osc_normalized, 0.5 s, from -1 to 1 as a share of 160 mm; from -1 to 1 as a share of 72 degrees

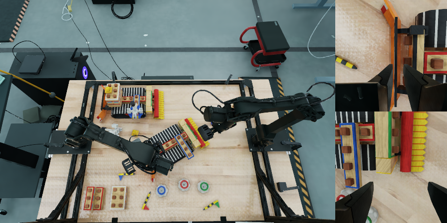R -6 -178 172, -2 29 -96, 48 -84 -27, 59. L -101 116 121, 24 9 -97, 50 -86 4, 13. Camera -304 19 1016, 43 -1 -90, -1 -100 0

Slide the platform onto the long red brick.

[0.440, -0.239, -0.119, -0.031, -0.113, 0.389, -1.00, 0.000, 0.000, 0.000, 0.000, 0.000, 0.000, 0.70]
